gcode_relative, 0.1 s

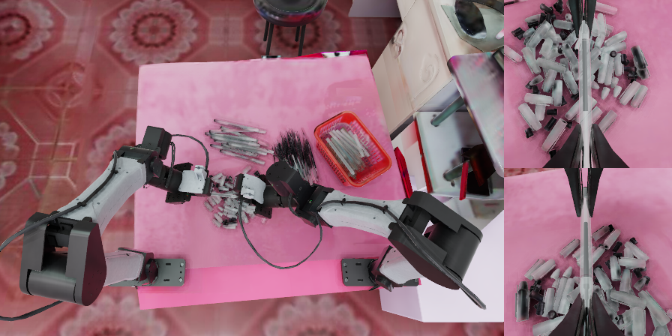R 191 65 70, 11 81 -58, 99 -14 0, 5. L 204 165 74, -9 -63 -77, -99 13 0, 8. Camera 0 40 862, 33 -1 -94, 0 -100 1

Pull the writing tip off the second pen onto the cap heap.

T1 G91 G1 X2.5 Y-0.3 Z-3.5 A0.3 B0.0 C0.3 S0.0
T2 G91 G1 X0.1 Y-1.1 Z0.8 A-0.1 B0.1 C0.0 S0.0
